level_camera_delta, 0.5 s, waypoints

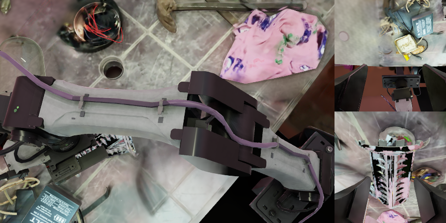R -146 701 134, -2 100 -7, -50 6 86, 71. L -277 454 -105, -31 90 32, 72 0 70, 87. Camera 764, 0 96 26, 100 0 0

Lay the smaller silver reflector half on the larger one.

R499500501500500500516 L500500500
